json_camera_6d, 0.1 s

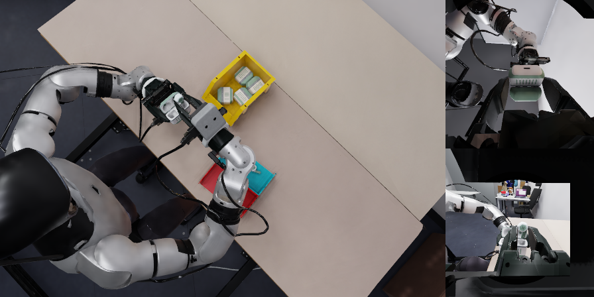R -82 -95 616, -69 -70 20, 72 -69 8, 17. L -98 -83 654, 60 53 -60, 73 -67 14, 53. Camera 838, -1 -17 -99
{"right": {"position": [-0.082, -0.095, 0.616], "rotation": [-0.075, -0.199, -0.977, 0.721, -0.688, 0.085], "gripper": 0.017}, "left": {"position": [-0.098, -0.083, 0.654], "rotation": [0.324, 0.523, 0.788, 0.733, -0.666, 0.140], "gripper": 0.053}}

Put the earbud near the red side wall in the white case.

{"right": {"position": [-0.082, -0.094, 0.624], "rotation": [-0.085, -0.207, -0.975, 0.723, -0.686, 0.083], "gripper": 0.011}, "left": {"position": [-0.098, -0.083, 0.654], "rotation": [0.324, 0.522, 0.789, 0.732, -0.667, 0.140], "gripper": 0.012}}
